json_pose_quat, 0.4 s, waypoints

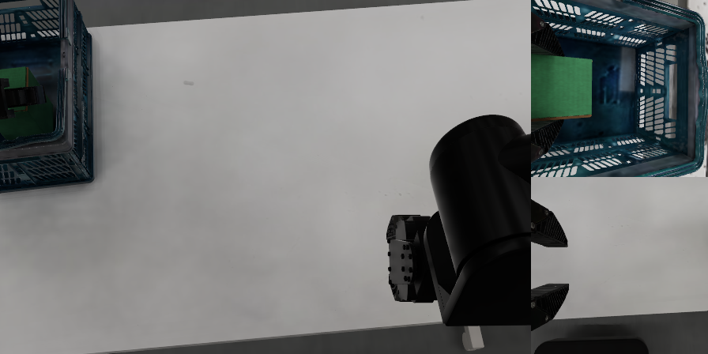R 323 -170 188, 28 -3 -96, -95 10 -29, 42. L 662 365 105, 55 2 -84, 3 -100 0, 65. Camera 146 19 905, 39 -4 -92, -11 -99 0
{"right": {"position": [0.323, -0.170, 0.188], "rotation": [0.097, -0.663, 0.734, -0.107], "gripper": 0.042}, "left": {"position": [0.662, 0.365, 0.105], "rotation": [0.005, -0.958, -0.015, -0.287], "gripper": 0.065}}

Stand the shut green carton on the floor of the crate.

{"left": {"position": [0.660, 0.364, 0.101], "rotation": [0.004, -0.959, -0.013, -0.284], "gripper": 0.078}}
